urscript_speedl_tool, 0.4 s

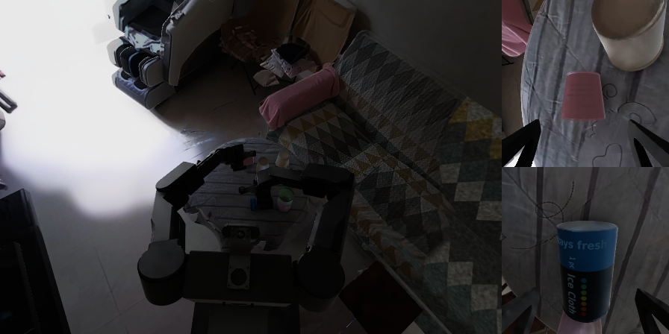R 45 1143 511, -4 100 -5, -10 5 99, 87. L -44 1136 727, 36 82 44, 15 41 -90, 78. Camera 1234, 0 86 51, 100 0 0

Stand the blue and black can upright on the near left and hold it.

speedl(in_tool([-0.005, 0.004, 0.085, -0.01, -0.02, -0.01]), a=5) # right
rq_move(33) # right
speedl(in_tool([0.000, 0.000, 0.000, 0.00, 0.00, 0.00]), a=5) # left
rq_move(58) # left
